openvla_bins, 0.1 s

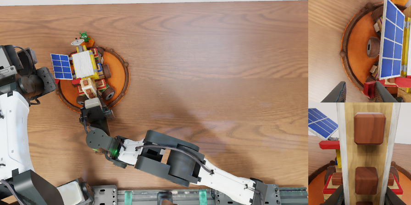R -203 -23 845, -28 -91 31, 96 -27 7, 34. L -324 -62 769, -3 -18 98, 92 -40 -5, 28. Camera 887, 0 -32 -95

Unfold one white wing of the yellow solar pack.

128 128 128 128 128 128 93 124 131 133 132 139 124 76
